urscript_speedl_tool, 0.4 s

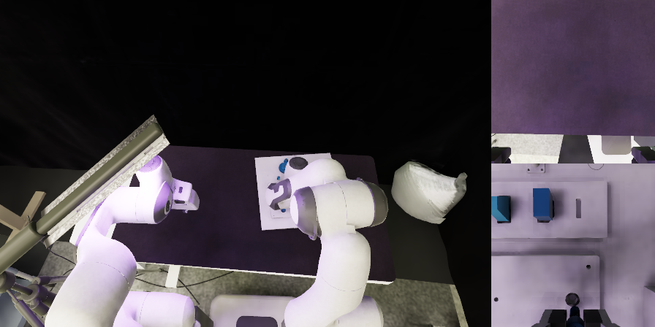R 169 1165 598, 0 100 -1, 100 0 6, 11. L -277 911 435, -1 100 0, 100 1 -7, 78. Camera 1215, -2 83 56, 100 3 0

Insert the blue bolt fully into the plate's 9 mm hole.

speedl(in_tool([-0.001, 0.000, 0.000, 0.00, 0.00, 0.00]), a=5) # right
rq_move(255) # right
speedl(in_tool([0.000, 0.000, 0.000, 0.00, 0.00, 0.00]), a=5) # left
rq_move(0) # left
